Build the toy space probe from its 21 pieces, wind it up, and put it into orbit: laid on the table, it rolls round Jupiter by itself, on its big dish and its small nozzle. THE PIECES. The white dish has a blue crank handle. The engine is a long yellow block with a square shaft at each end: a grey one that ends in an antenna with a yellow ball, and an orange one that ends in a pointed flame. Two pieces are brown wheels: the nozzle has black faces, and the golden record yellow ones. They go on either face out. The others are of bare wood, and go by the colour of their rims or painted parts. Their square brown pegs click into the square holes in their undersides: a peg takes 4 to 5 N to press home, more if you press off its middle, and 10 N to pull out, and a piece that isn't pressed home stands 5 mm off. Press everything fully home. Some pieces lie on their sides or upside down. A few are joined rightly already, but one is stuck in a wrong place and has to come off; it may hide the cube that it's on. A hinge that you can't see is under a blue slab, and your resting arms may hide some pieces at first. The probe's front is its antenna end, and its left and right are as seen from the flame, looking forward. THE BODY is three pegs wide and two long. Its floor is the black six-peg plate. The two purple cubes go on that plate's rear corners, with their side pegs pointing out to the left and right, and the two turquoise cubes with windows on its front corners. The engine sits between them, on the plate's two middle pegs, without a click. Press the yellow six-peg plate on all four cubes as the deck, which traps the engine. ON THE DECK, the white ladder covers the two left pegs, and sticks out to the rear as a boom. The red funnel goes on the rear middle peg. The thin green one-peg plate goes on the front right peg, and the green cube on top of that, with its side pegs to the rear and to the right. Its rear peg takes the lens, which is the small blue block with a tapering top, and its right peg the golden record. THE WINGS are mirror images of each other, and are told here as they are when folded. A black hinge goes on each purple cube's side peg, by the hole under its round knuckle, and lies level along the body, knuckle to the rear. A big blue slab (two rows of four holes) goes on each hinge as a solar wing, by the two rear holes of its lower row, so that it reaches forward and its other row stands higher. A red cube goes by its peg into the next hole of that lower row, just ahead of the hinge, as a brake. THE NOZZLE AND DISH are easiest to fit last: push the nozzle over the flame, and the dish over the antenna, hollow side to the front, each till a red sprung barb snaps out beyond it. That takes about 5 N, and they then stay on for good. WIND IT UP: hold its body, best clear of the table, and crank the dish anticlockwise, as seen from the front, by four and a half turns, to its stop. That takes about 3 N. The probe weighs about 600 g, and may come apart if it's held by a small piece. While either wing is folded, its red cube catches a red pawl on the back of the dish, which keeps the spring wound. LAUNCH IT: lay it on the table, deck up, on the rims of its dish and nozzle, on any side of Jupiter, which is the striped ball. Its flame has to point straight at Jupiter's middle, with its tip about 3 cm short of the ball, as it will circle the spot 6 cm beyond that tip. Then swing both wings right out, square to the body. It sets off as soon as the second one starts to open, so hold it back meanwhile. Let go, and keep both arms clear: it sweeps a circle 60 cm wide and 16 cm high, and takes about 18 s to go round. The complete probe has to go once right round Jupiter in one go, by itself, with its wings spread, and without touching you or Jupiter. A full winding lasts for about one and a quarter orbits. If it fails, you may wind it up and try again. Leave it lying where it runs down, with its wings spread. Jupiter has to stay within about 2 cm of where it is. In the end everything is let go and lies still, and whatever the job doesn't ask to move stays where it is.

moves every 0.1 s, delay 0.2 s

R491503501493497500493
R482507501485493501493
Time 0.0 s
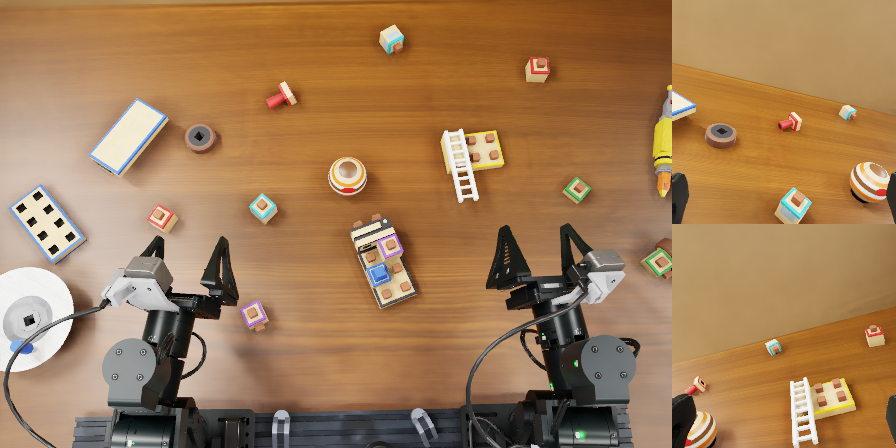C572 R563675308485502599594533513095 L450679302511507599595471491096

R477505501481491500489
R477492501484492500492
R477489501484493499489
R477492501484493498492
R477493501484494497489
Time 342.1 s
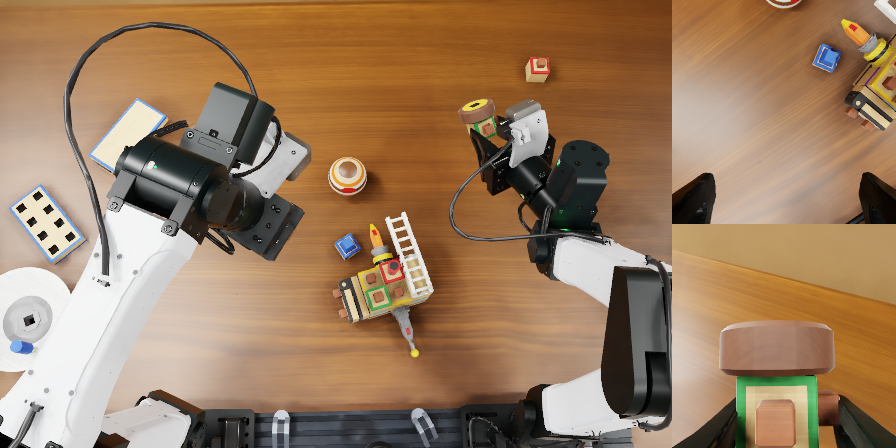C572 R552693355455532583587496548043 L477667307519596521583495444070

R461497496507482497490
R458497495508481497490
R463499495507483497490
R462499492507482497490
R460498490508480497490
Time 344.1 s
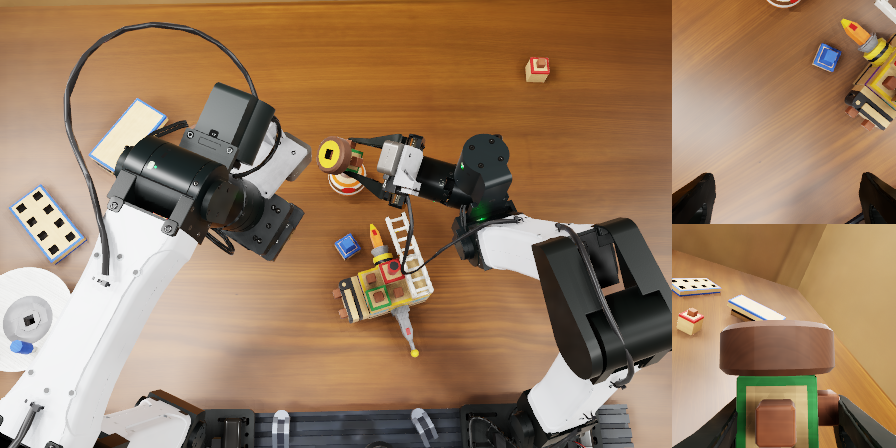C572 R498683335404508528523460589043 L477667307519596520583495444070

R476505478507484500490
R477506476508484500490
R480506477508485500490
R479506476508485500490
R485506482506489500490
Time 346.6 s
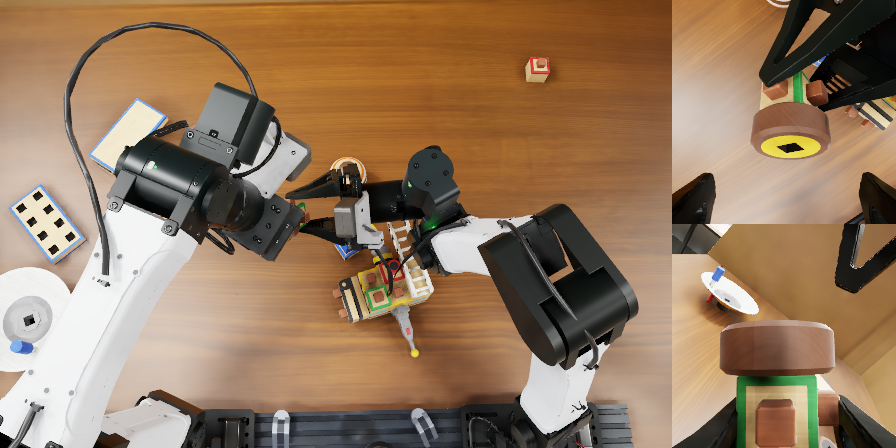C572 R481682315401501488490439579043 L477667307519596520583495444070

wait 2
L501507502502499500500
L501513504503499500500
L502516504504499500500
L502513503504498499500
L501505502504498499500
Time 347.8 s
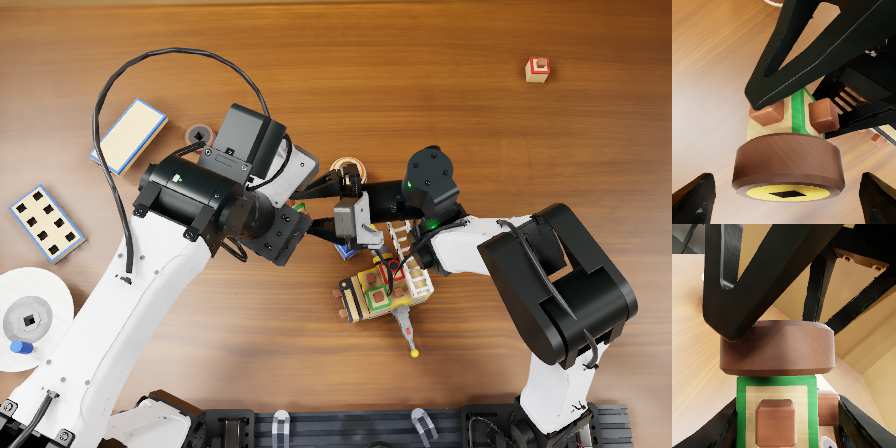C572 R481682315401502488490439579043 L479678308520596521583496444070

L500501504502498500500
L501502504
L501500503
L502497502502498498500
L501497502502498498500
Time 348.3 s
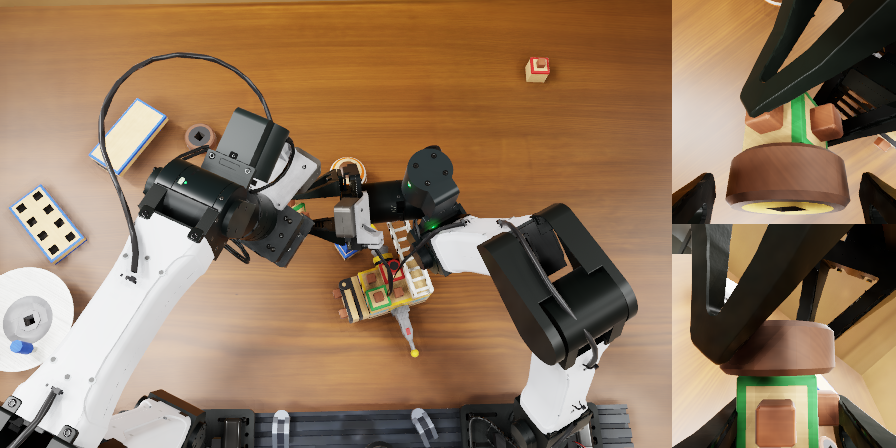C572 R481682315401502488490439579043 L479679308520596522583496444070

L501497502
L500496502
L500496503
L500496503
L500496503
L499496502
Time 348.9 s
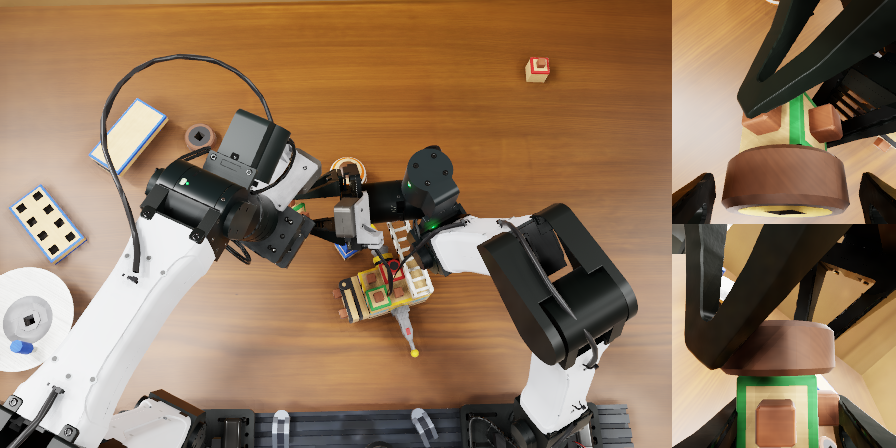C572 R481682315401502488490439579043 L480679308520595522583496444070

L499496501
L499496500
L500497500
hold
hold
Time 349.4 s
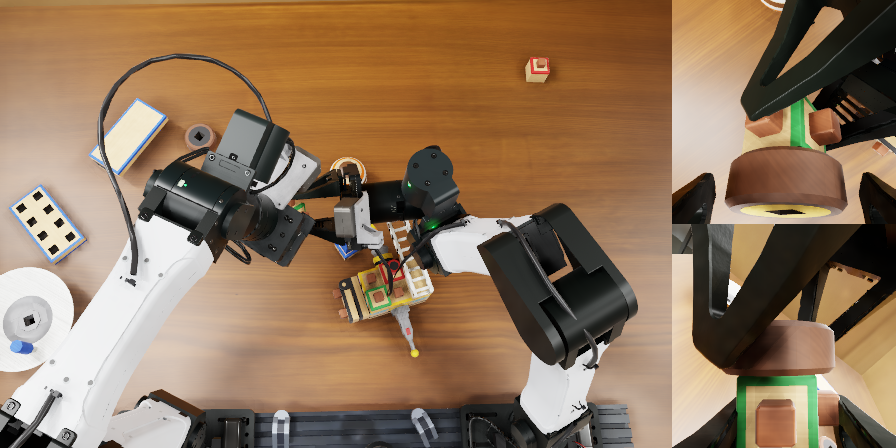C572 R481682315401502488490439579043 L480678308521595524583496445070

L500500500500500500470
L500500500500501500470
L500500500500500500486
L500500500500501500490
L500500500500501500490
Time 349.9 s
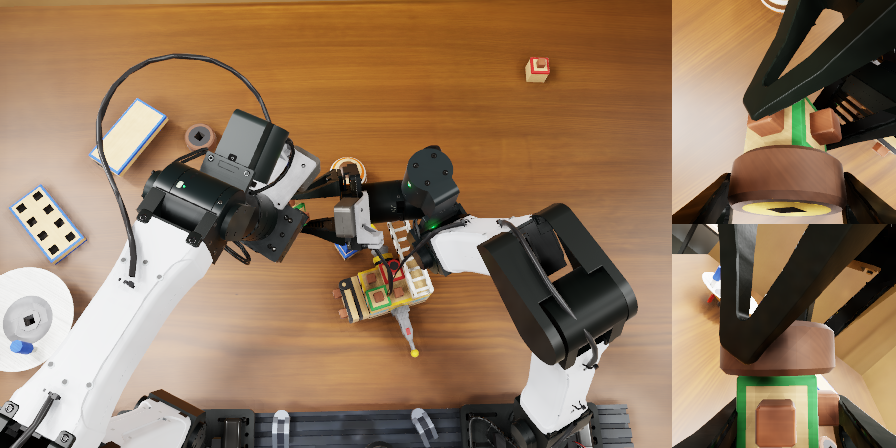C572 R481682315401502488490439579043 L480678308520595524584496445051

L500500500500501500490
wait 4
R500500500500500500523
R500500500500500500523
R500500500500500500514
hold
hold
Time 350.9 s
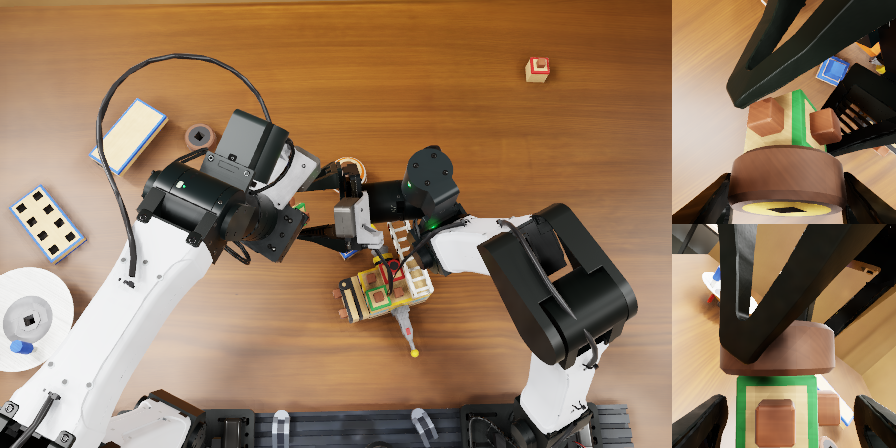C572 R481682315401502488490439579064 L480678308520595524583496445051

hold
R514499502500501500500 L488500506500495500490
R528498504500502500500 L476500512500489500490
R535498508496504499500 L464500516500485500490
R538497510492506498500 L459500516500483500490
R530493505492505498500 L466500512500486500490
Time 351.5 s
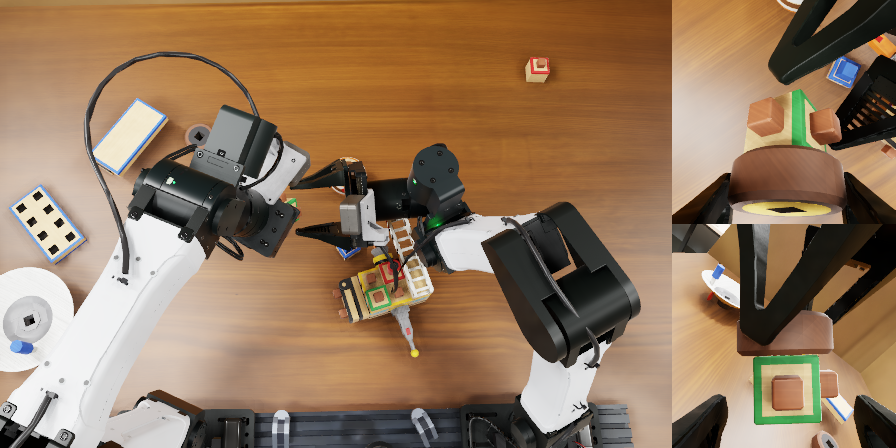C572 R486683318400502491491441580064 L474678311518595526588496452051

R524488512493509499500 L466500510500486500490
R521485520493514499500 L463500509500485500490
R518486522494514499500 L466500507500486500490
R520486525492517498500 L467500505500487500490
R523486528490519497500 L466500504500486500490
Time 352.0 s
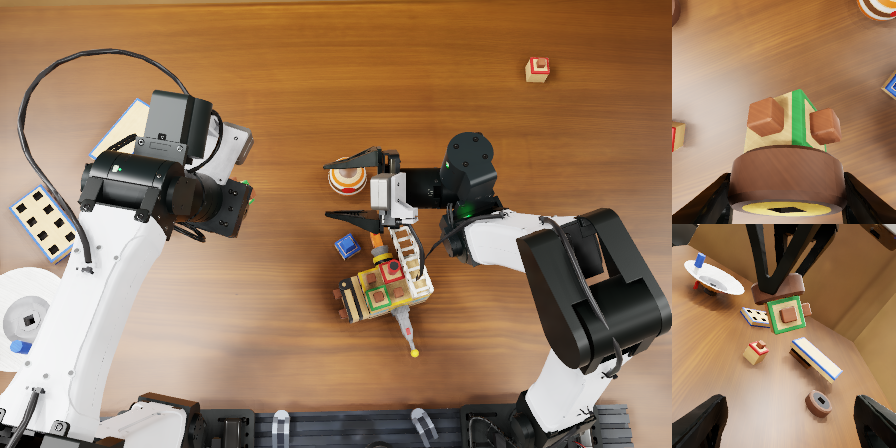C572 R495682324400505502499452588064 L459678316513595529595496471051

R526484530491520497500 L475500503500490500490
R527482530492521497500 L487500501500494500490
R528482529493520498500 L496500500
R529482528493520498500 L496500500
R533483527492521497500 L496500500
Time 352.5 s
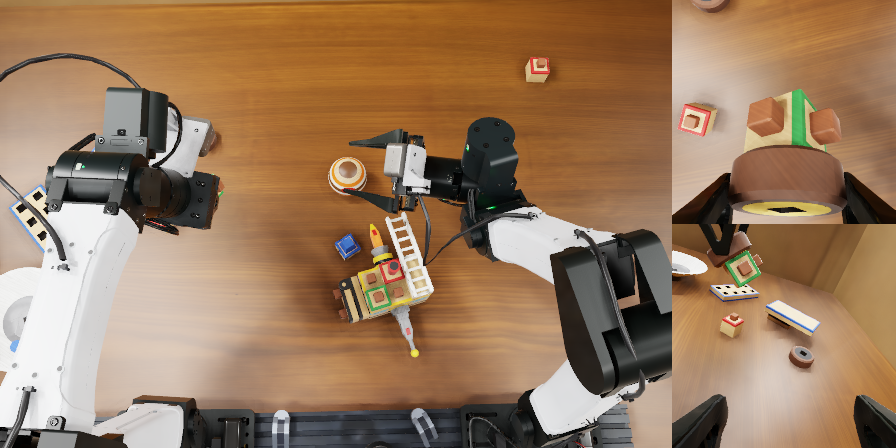C572 R503682334403515521516470594064 L451678317510595530598496480051

R535482526491523497500 L496500500
R538481524492524497500 L497500500
R539481523492524497500 L498500500
R541483520492524497500
R543483518492524497500
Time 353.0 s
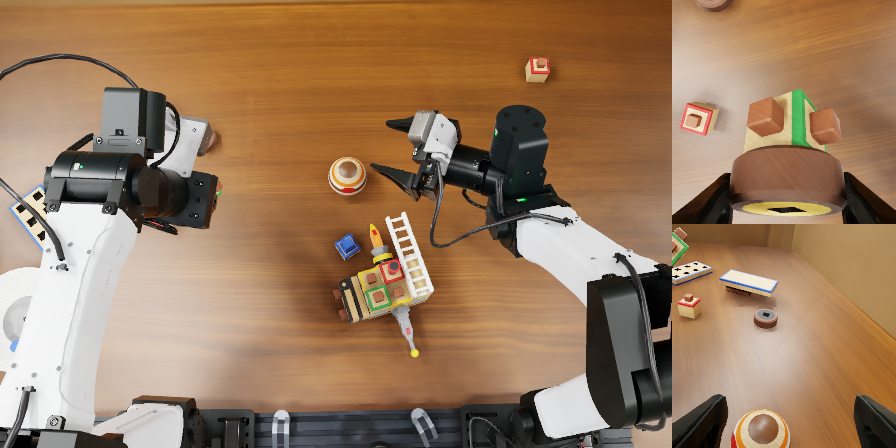C572 R516681341413527541539488591064 L451678317510595530598496481051

R544484515492524497500
R545484513493524497500
R545484509493524496500
R546485506493524496500
R546484502493524496500
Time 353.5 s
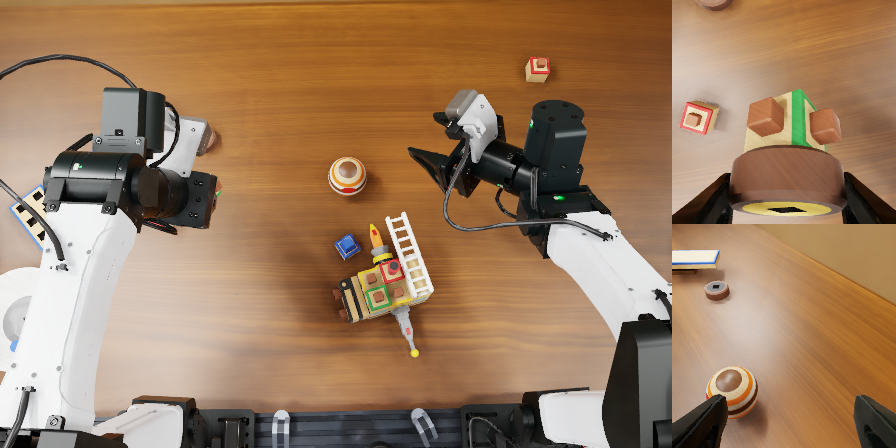C572 R531681345429542556563502578064 L450678317510595530598496482051

R547485500493524496500
R547486496493524496500
R547486494493524495500
R547486490493524495500
R547486487494524494500
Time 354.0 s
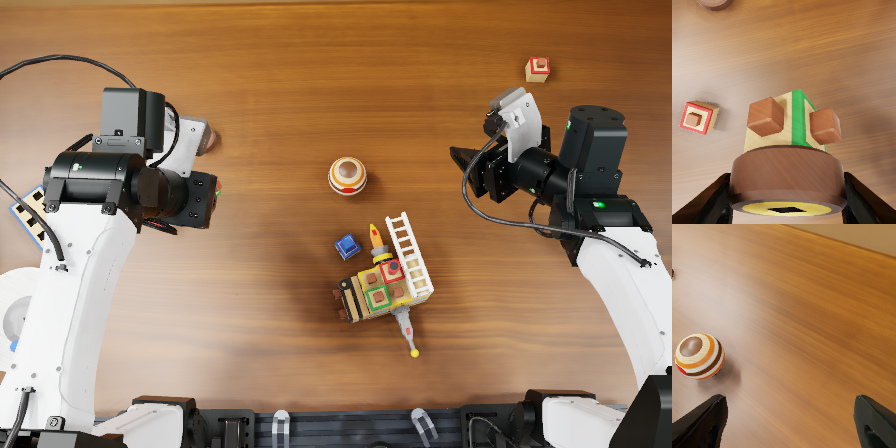C572 R548682341449558564583511555064 L450678317510595530598496482051

R546486483494524494500
R545487481494524494500
R534487489498517495500
R533487487498517495500
R534490480495518495500
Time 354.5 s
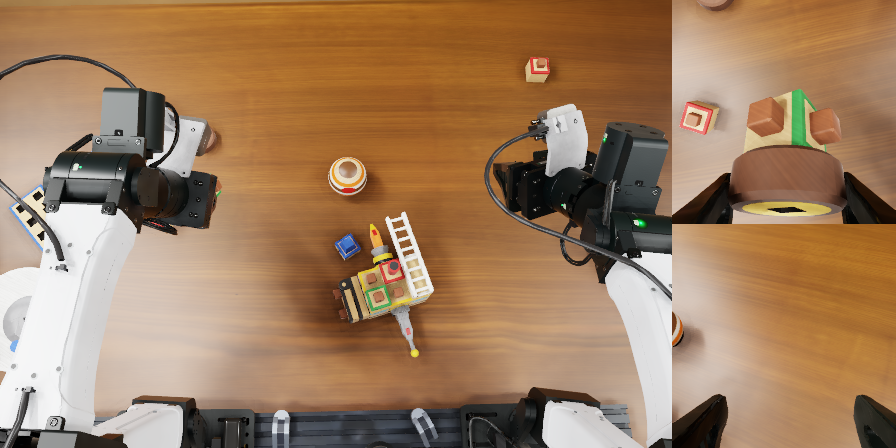C572 R563681333471571565595512529064 L450678317510595530598496482051

R529489483497516495500
R529486483498516494500
R528488480497516495500
R528489478497516495500
R525488482499514495500
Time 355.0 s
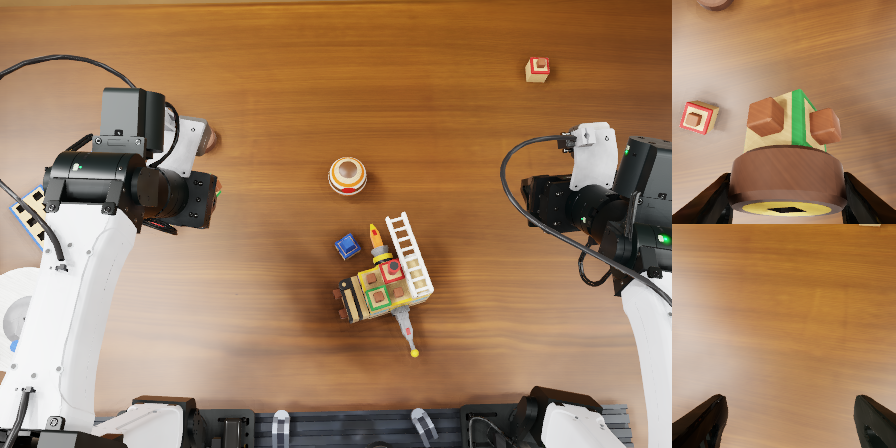C572 R572682324485579559599511510064 L450678317510595530598496482051

R521488485499512495500
R518489487500510495500
R516490490501508495500
R514490491501507496500
R513491492501507496500
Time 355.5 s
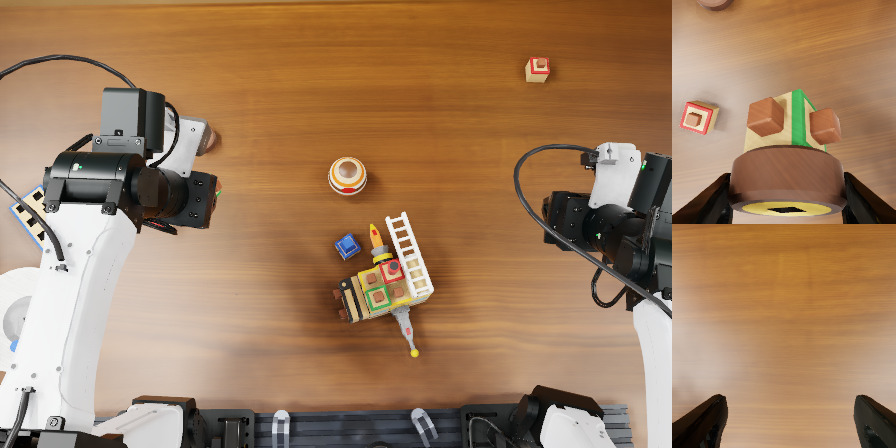C572 R578681317495583555600508497064 L450678317510595530598496482051

R513491493501506496500
R512490492502506497500
R512490492502506497500
R510490495502505497500
R508491498502503497500
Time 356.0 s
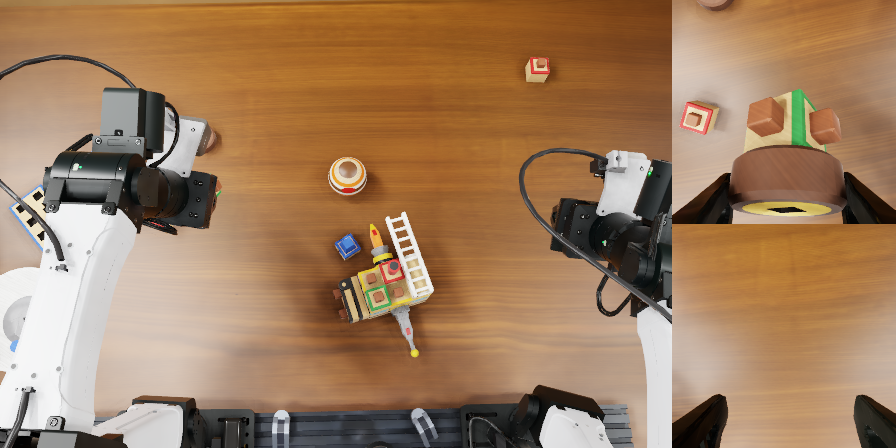C572 R580681314499585553599506491064 L450678317510595530598496482051

R507492500503503497500
R506493500503502497500
R506493499503502498500
R506493500503502498500
R505494500502502498500
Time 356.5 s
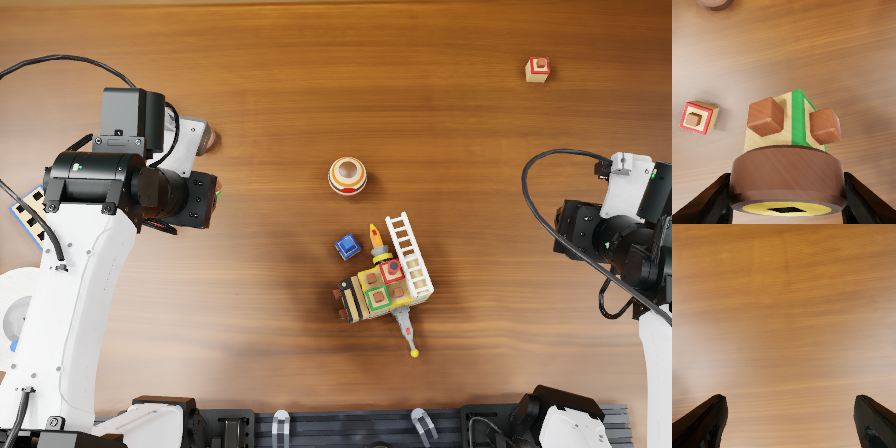C572 R581680313501585553599505490064 L450678317510595530598496482051

R503496500
R502497501
R501497501
R500498501
hold
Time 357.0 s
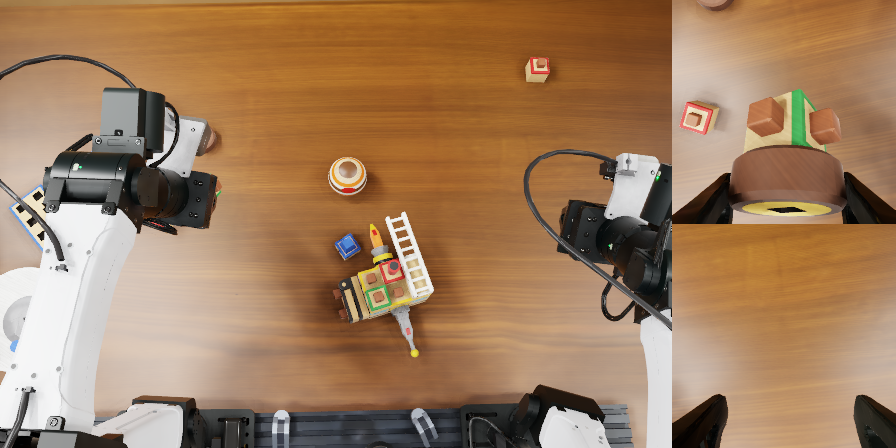C572 R582679313503584554599504488064 L450678317510595530598496482051

hold
R506500486497505499500
R513500472493510498500
R513499475494510497500
R502497494495499495500
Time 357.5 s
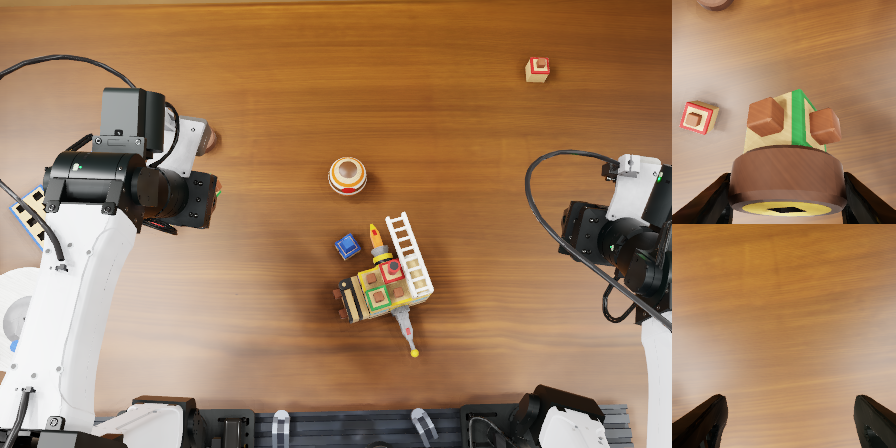C572 R584679309506586550599503484064 L450678317510595530598496482051

R490499508494488495500
R482503513491480494500
R477505514490476493500
R476505514491474492500
R476505514491474492500
